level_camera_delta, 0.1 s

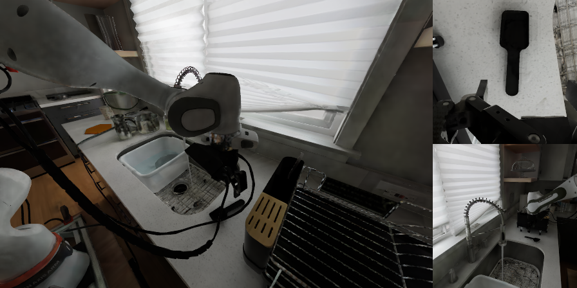R 31 374 326, 6 100 -8, -57 10 82, 83. Camera 479, -1 52 85, 100 2 0

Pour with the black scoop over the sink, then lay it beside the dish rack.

R500490497498501499501
